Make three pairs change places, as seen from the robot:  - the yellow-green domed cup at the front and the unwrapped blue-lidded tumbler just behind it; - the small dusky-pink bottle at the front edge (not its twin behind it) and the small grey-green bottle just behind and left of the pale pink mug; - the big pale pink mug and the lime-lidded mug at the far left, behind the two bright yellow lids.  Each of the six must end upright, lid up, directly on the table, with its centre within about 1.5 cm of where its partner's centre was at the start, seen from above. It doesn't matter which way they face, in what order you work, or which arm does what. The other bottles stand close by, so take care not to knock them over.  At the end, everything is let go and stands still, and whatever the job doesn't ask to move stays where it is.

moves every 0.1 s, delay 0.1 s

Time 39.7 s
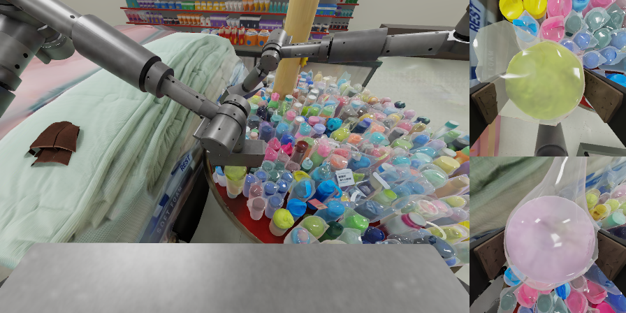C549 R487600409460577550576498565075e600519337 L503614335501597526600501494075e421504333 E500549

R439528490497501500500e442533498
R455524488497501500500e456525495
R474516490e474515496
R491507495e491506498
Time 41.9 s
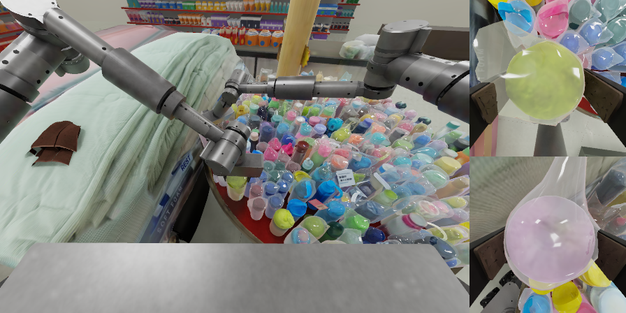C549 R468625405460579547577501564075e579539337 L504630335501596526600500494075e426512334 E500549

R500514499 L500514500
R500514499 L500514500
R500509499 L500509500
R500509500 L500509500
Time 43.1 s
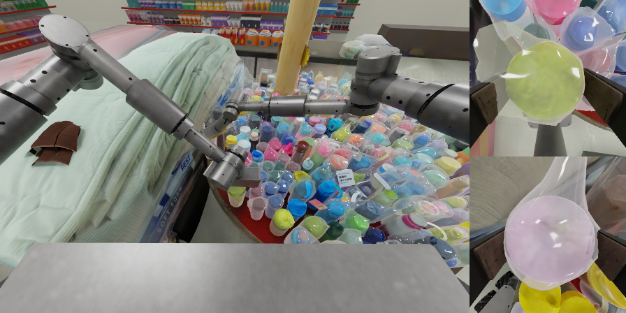C549 R469642404461579547577501563075e576548335 L504645335501596526600501494075e431521335 E500549

R500513500 L500512500
R500515499 L500514499
R500515499 L499514500
R500514500 L500514500
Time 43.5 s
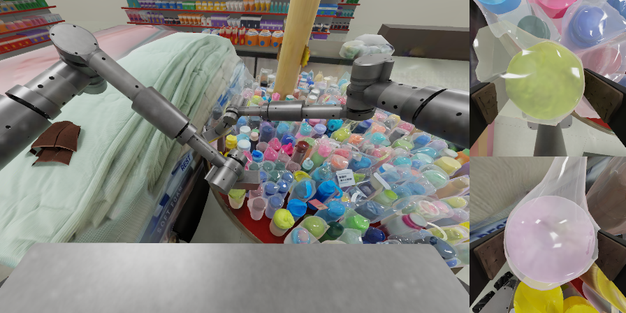C549 R468647404460579547577501563075e575551334 L504650335501596526600500494075e432524335 E500549

R500514499 L500515500
R500514499 L500515499
R499509500 L500508499
R499508500 L500508499
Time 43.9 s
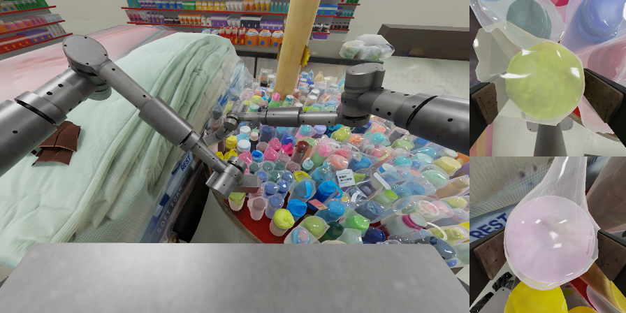C549 R469652404461579547577501563075e574555333 L504656335501596526600501494075e434527335 E500549

R500512499 L499512500
R500508499499499500514 L500507500500501500514
R500503500 L500502499
R500500500
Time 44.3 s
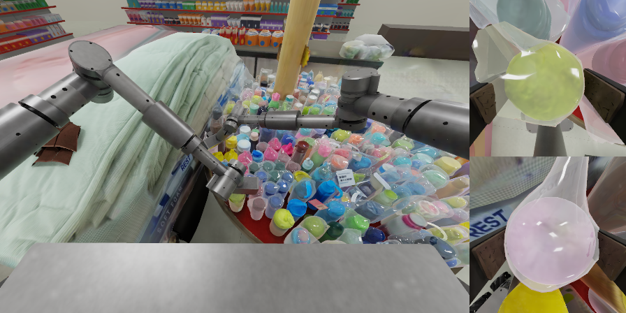C549 R468654405460579546577501564078e573556333 L504658335501596526600500494079e434529335 E500549

hold
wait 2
R500496500 L500496500
R500490500 L500491500
R499481499 L500481501
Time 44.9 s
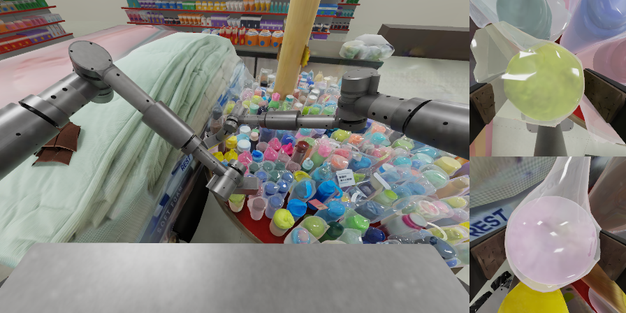C549 R468653404460579546577501564078e574555333 L504657335501597526600501494079e433527335 E500549

R500473501 L500473501
R501462501 L500461501
R501453501 L500453501
R500450502501500500494 L501450502501499499494
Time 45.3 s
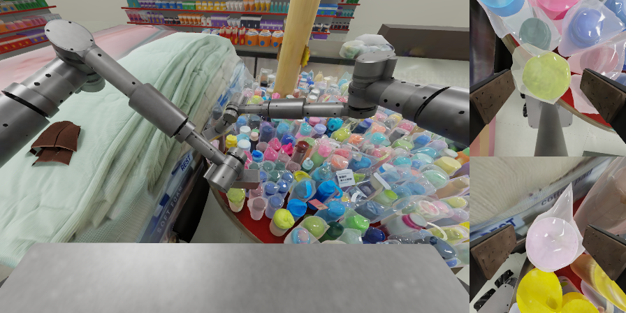C549 R469638404460579546576501564078e577547335 L504642335501597526600501494079e430519335 E500549

R500450502501500500494 L501450501501499499494
R500471502500500500490 L501472501500500500489
R500492501500501500491 L500493501500500500490
hold
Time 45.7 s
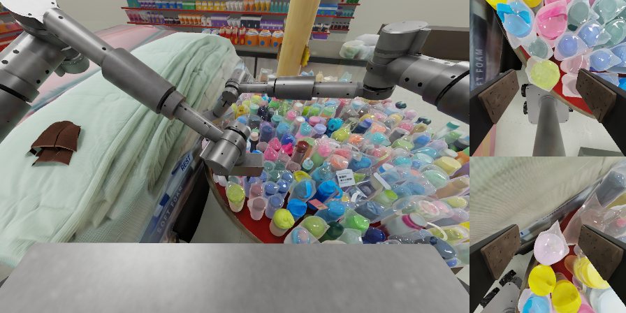C549 R469624405460579547577501563066e579538337 L505628335502596527600500494066e426511334 E500549

hold
hold
hold
L503502499500502500500e502500499
L510506495498507501500e509501497
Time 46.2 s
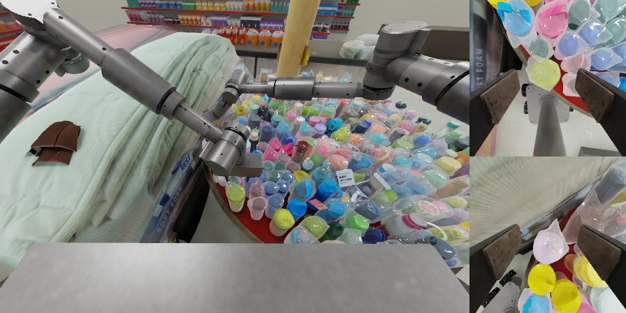C549 R469624405460579547577501563065e579538337 L504629335502596527600500493066e427511334 E500549

L517510489497513502500e516501495
L524513485497517502500e522501493
L528515483496520501500e526502491
L529516482496521501500e526502489
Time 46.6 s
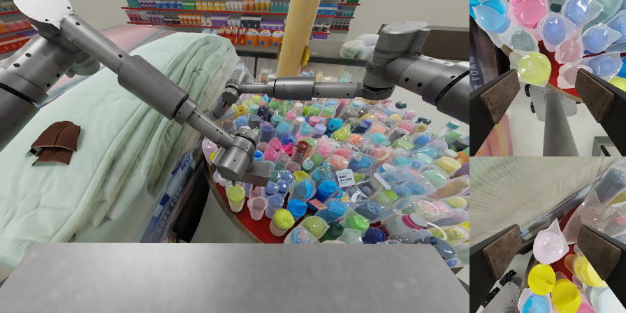C549 R469624405460579547577501563065e579538337 L514634329505598520595501468066e435512331 E500549

L528515484497521501500e526503488
L526513485498519500500e523503489
L520510488499514499500e518502491
L512506493500508499500e511501494
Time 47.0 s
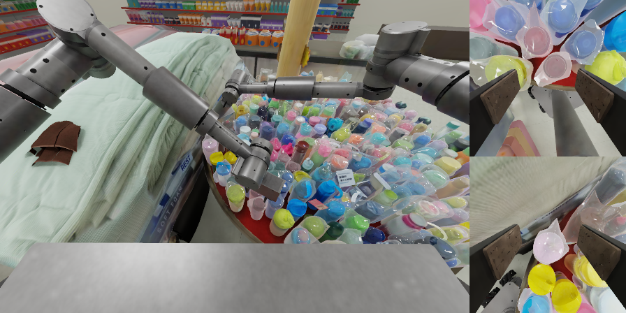C549 R469624405460579547577501563065e579538337 L525640323510598515582500443066e443513327 E500549

L505502498e504501498
hold
hold
hold
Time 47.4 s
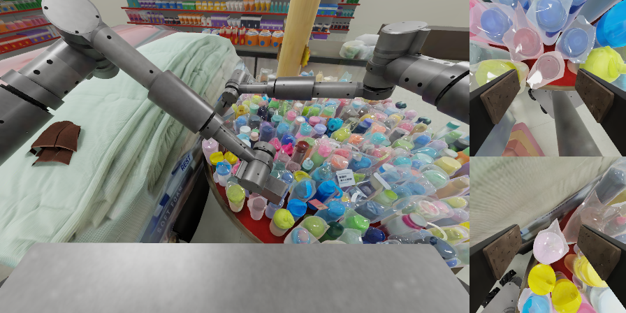C549 R469624405460579547577501563065e579538337 L526640322511598515581500441066e446514326 E500549

hold
L499510498e504506500
L497529495e509515499
L496532494e510516498
L498516496e505509499
L499503499
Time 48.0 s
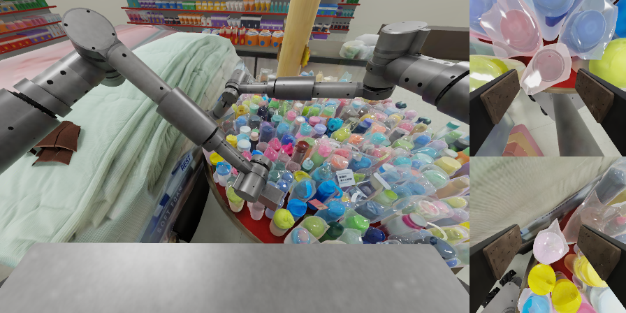C549 R469624405460579547577501563065e579538337 L524651320510598515580501440066e448518326 E500549

hold
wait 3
L501506500
L502512500
L503514499499500501500
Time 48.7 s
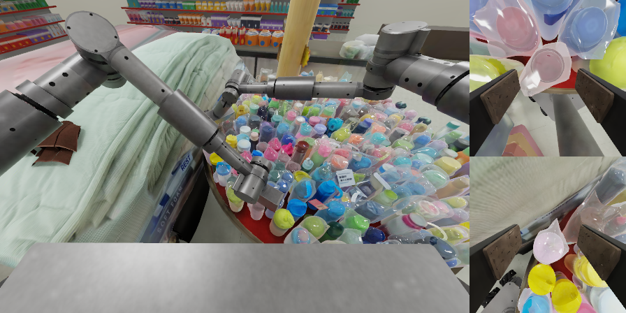C549 R469624405460579547577501563065e579538337 L526652321511598515580500441066e449519326 E500549

L501509499
L501509501
L502512503
L502513503
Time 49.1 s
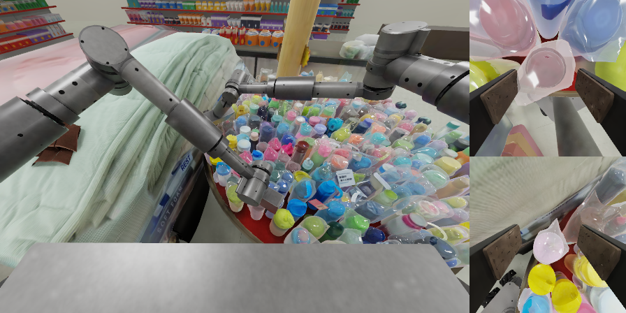C549 R469624405460579547577501563065e579538337 L526656321510599514581500441066e451523325 E500549

L502513503
L503514503
L503514503
L501508502
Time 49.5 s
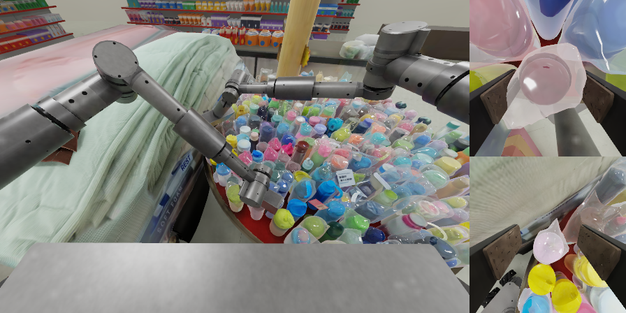C549 R469624405460579547577501563065e579538337 L528662323510599514581500441066e452527325 E500549

L500502500500500500494
L500501500500500500494
L500500500500500500488
L500500500500500500488
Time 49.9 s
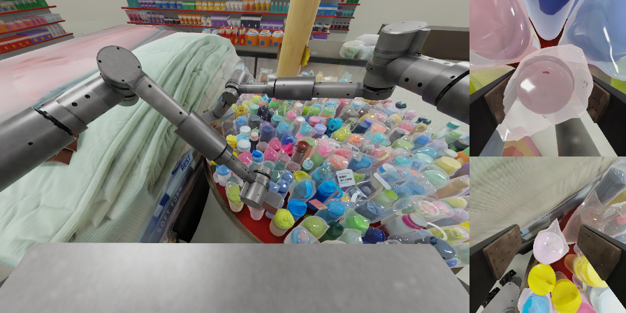C549 R469624405460579547577501563065e579538337 L528663323510599514581500441054e452528325 E500549

L500500500500500500488
L500500500500500500488
L500500500500500500489
L500501500500500500490
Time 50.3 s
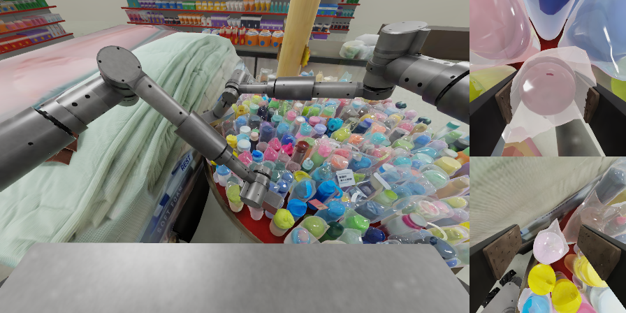C549 R469624405460579547577501563065e579538337 L528663323510599514581500441050e452528325 E500549

L500500500500500500494
L500500500500500500494
L500488500500500500494
L500475500500500500504
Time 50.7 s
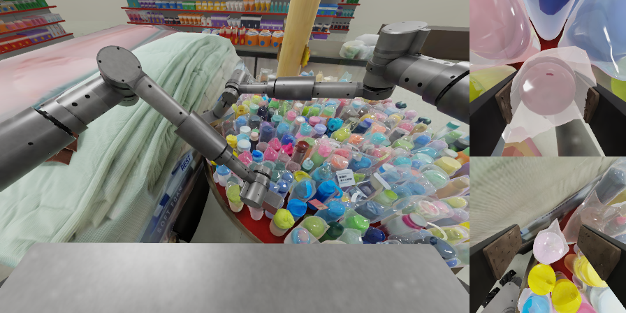C549 R469624405460579547577501563065e579538337 L527662322509599514581501441050e451526325 E500549

L501460501
L500449501
L501445502
L501445502
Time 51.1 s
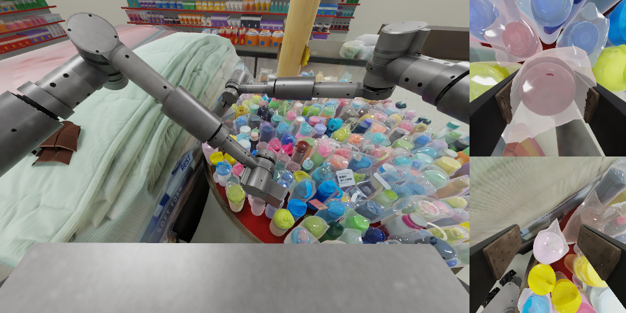C549 R469624405460579547577501563065e579538337 L527642323509599514581501441050e446516326 E500549

L501446501
L501446501
L501469501
L501492501
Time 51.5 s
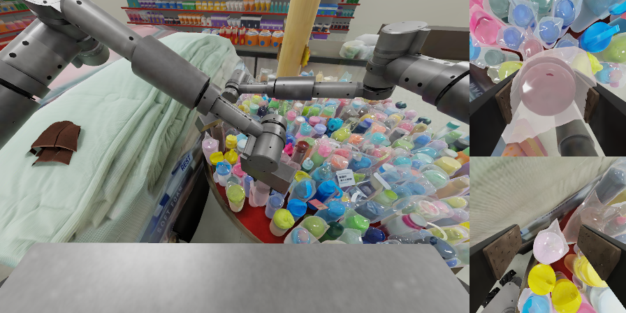C549 R469624405460579547577501563065e579538337 L528621323511598515581500441050e441506326 E500549

hold
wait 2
L495500501500499500500e497499501
L483499503501497500500e487495504
L466498505501495501500e475492508
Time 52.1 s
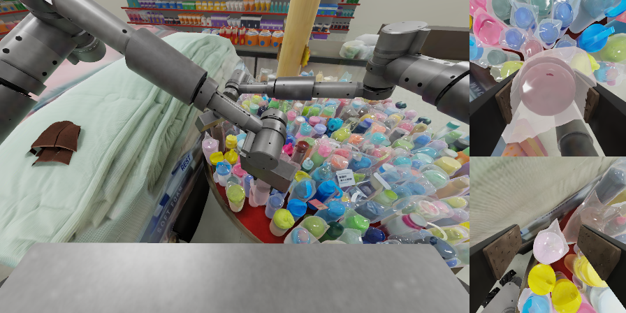C549 R469624405460579547577501563065e579538337 L524621323510598515582501442050e437504327 E500549

L452497505501493501500e463489511
L442497503501492500500e454488511
L435497499501492500500e448487509
L433496494501491500500e446489506
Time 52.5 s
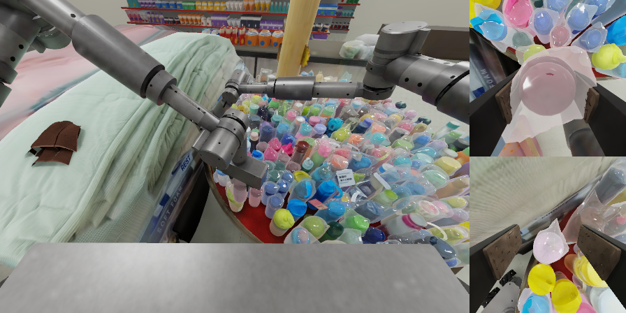C549 R469624405460579547577501563065e579538337 L500621324507598517588503452050e420499330 E500549

L435496488500491499500e445491503
L441497485499492499500e449493500
L450498484499493499500e457495498
L463498485499495499500e467497497
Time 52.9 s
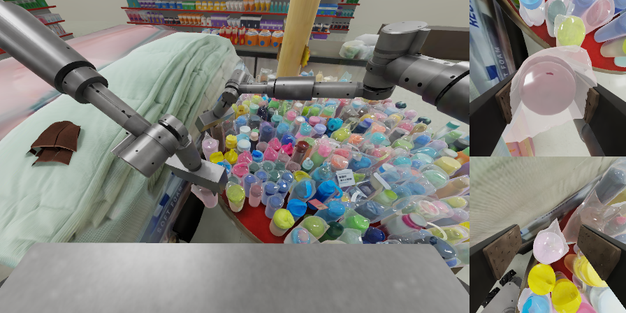C549 R469624405460579547577501563065e579538337 L474619317506598517593501463050e400496331 E500549

L478499490499497499500e480498498
L493500497e493499499
hold
hold
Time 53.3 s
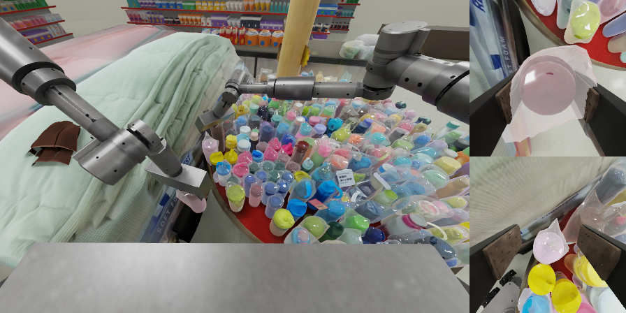C549 R469625405460579547577501563065e579538337 L469619315506598516594500465050e393495331 E500549

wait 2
R501502496499500500500e501500500
R503507485495503500500e502499500
R507512472491507499500e503498501
R512516460488509498500e504496501
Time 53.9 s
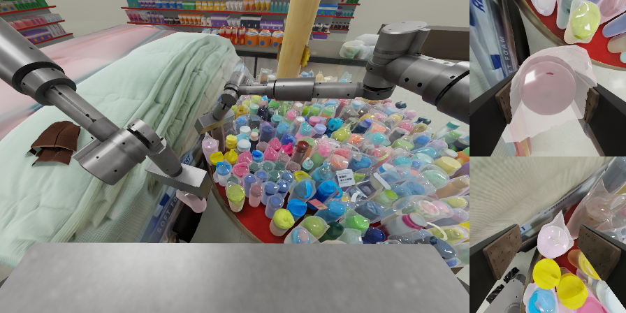C549 R470628398463583543581506559065e580538337 L469619315506598516594500465050e393495331 E500549

R518518450486511497500e506494501
R524519444486513496500e506493501
R529519442486514494500e506493501
R534517442487515492500e505493501
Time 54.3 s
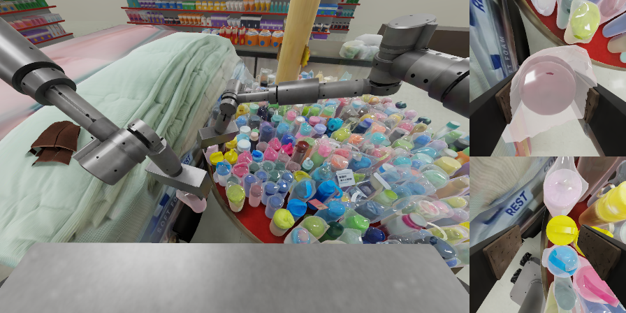C549 R479636374476593529591511539065e582535337 L469619315506598516594500465050e393495331 E500549

R537514445489515491500e505493501
R537511451491513491500e506494501
R533507460493511492500e505495501
R526504471496509494500e504496501
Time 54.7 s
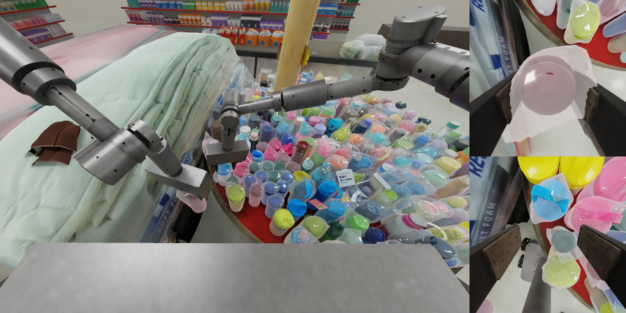C549 R495641352493598519598503518065e584533338 L469619315506598516594500465050e393495331 E500549

R516502484498505497500e503497500
R506501494e501499500
hold
hold
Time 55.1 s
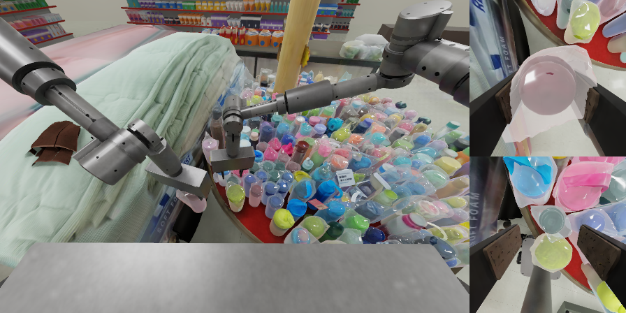C549 R499641347497599517599501514065e585533338 L469619315506598516594500465050e393495331 E500549

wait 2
R501510501e498506500
R502528501e496516500
R504531501e497518500
R502516498e498510500
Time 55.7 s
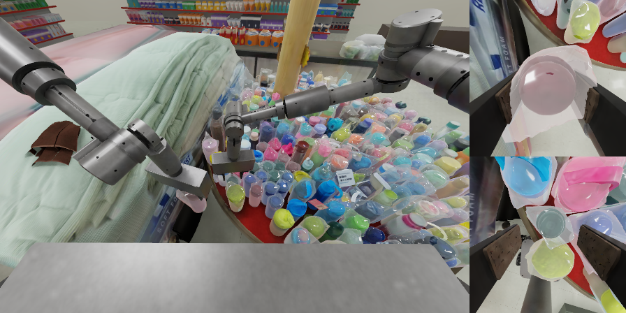C549 R500650348497599517599501513065e585535338 L469619315506598516594500465050e393495331 E500549

R500504499
hold
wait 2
R499506500
R499512500
